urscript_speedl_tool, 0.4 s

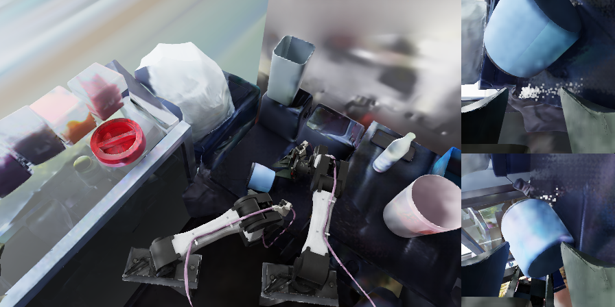R 235 1107 582, -87 35 35, 32 94 -13, 67. L 130 1123 456, 7 26 96, 42 87 -27, 67. Camera 1181, 2 86 51, 100 -2 0

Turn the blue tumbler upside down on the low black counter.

speedl(in_tool([-0.013, 0.002, 0.065, -0.02, 0.02, -0.16]), a=5) # right
rq_move(42) # right
speedl(in_tool([-0.012, 0.009, 0.053, -0.13, -0.04, -0.47]), a=5) # left
rq_move(41) # left
